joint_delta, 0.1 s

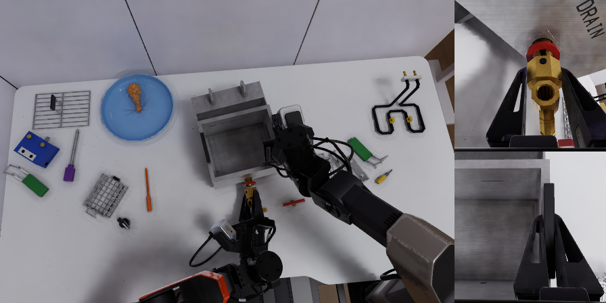R joints 35 104 -74 10 -20 18, 399 -117 147, 76 13 -64, 15 -99 -2, 8. L joints -76 131 -48 -66 67 -72, 268 -48 56, 98 -11 -18, 9 -58 81, 30. Camera 168 20 837, 27 -3 -96, -10 -100 0

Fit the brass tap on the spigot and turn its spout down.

R500514509514511499492 L510499498496491504470
